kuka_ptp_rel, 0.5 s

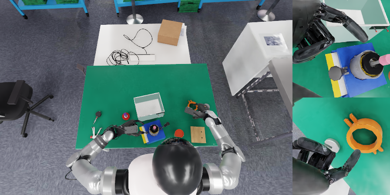R joints -25 -36 28 -82 19 25 24, 454 -328 111, 5 26 -96, 97 -25 -2, 91, tips 36 95 143, 48 173 148, 30 99 79, 7 105 80, -18 110 73. L joints -23 41 -45 -111 17 -20 14, 294 102 254, -47 -78 -42, -87 31 39, 78, tips 92 -97 125, 94 -158 139, 48 -91 76, 27 -99 79, 11 -103 74. Camera 51 53 1287, 42 0 -91, -4 -100 -2

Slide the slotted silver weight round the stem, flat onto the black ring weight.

R: PTP_REL {A1 -8.90, A2 7.14, A3 -3.60, A4 31.45, A5 4.82, A6 -14.53, A7 -1.29}
R: GRIP(101.2)
R: SET_thumb({thumb_x 0.0, thumb_y -3.6, thumb_z 1.2})
R: SET_index({index_x 0.2, index_y 2.5, index_z -0.5})
L: GRIP(83.3)
